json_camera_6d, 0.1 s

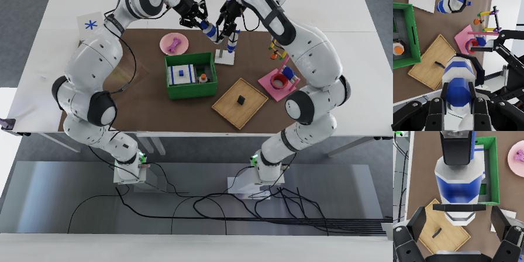R 100 -447 956, -44 38 81, -7 -92 39, 86. L 33 -457 915, 64 24 73, 77 -29 -57, 29. Camera 1193, 1 -36 -93
{"right": {"position": [0.100, -0.447, 0.956], "rotation": [-0.897, -0.111, -0.427, -0.074, -0.917, 0.393], "gripper": 0.086}, "left": {"position": [0.033, -0.457, 0.915], "rotation": [-0.073, -0.928, 0.365, 0.768, -0.286, -0.573], "gripper": 0.029}}

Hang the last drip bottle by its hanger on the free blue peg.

{"right": {"position": [0.094, -0.441, 0.963], "rotation": [-0.893, -0.110, -0.437, -0.073, -0.922, 0.381], "gripper": 0.086}, "left": {"position": [0.033, -0.457, 0.915], "rotation": [-0.074, -0.928, 0.366, 0.768, -0.287, -0.572], "gripper": 0.000}}
